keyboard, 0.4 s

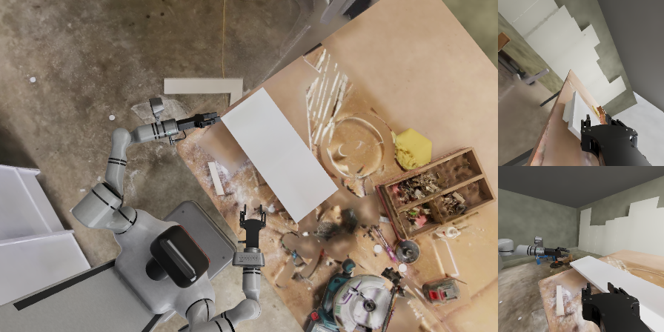R 15 1344 -20, 3 30 95, 100 -1 -3, 48. L -122 1358 302, 95 19 27, 30 -81 -50, 44. Camera 1509, 0 100 10, 100 0 0

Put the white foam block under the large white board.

R> a88 f51 w36 k1 q10 L> d1 f38 s29 k17 q1 l8 x1
